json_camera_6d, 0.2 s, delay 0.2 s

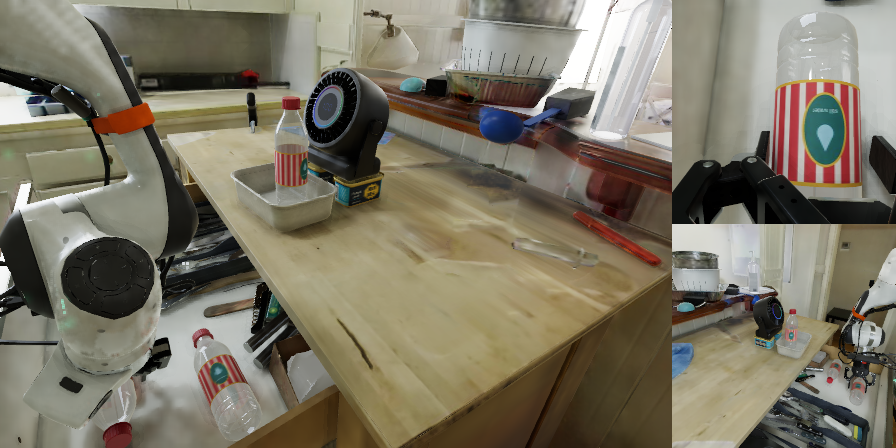R -331 235 563, -41 57 71, 82 -11 56, 74. Camera 312, 4 -88 -47
{"arm": {"position": [-0.331, 0.235, 0.563], "rotation": [-0.395, -0.812, 0.429, 0.823, -0.105, 0.559], "gripper": 0.074}}

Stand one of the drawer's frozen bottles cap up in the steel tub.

{"arm": {"position": [-0.333, 0.237, 0.562], "rotation": [-0.396, -0.809, 0.435, 0.823, -0.102, 0.558], "gripper": 0.074}}
